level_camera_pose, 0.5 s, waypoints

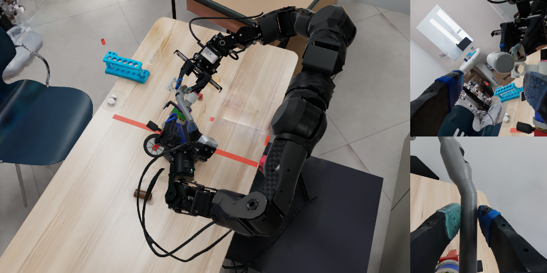R -65 911 763, -56 1 -83, -76 -41 51, 15. L -56 872 635, -1 -17 98, 67 73 14, 54. Camera 1240, 0 83 56, 100 0 0
R484728441444501417424459551015 L486718409499483598567573514054

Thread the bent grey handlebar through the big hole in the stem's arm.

R484727441444500417424459551000 L486718408498483598567573514054
